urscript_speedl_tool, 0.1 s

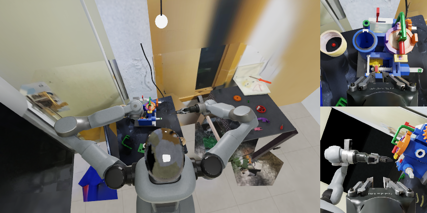R 71 1052 619, -97 -4 -23, -13 91 39, 25. L -158 1094 617, 2 94 35, 100 -4 3, 17. Camera 1247, -2 84 54, 100 2 0

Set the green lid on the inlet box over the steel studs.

speedl(in_tool([0.000, 0.000, 0.000, 0.00, 0.00, 0.00]), a=5) # right
rq_move(191) # right
speedl(in_tool([0.000, 0.000, 0.000, 0.00, 0.00, 0.00]), a=5) # left
rq_move(202) # left
